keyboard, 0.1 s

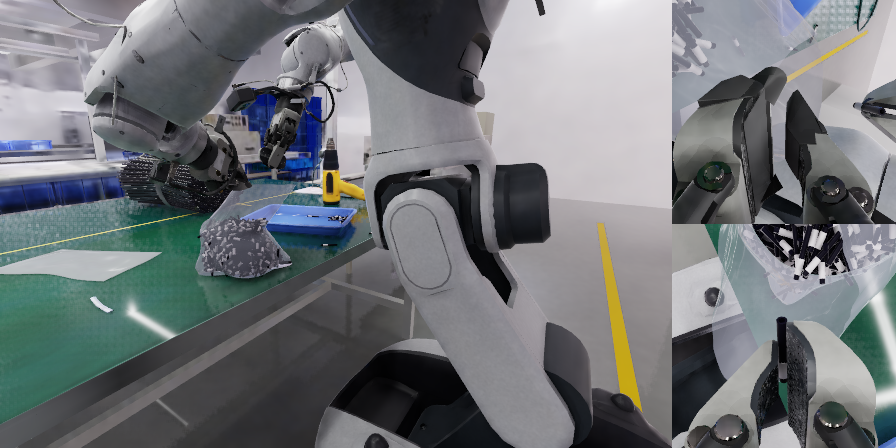R -133 65 706, -26 89 -38, -54 19 82, 3. L -185 91 655, 27 50 82, 17 -86 47, 0. Camera 273, 0 26 96, 100 0 0

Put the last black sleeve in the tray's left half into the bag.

R> a5 f3 s6 x3
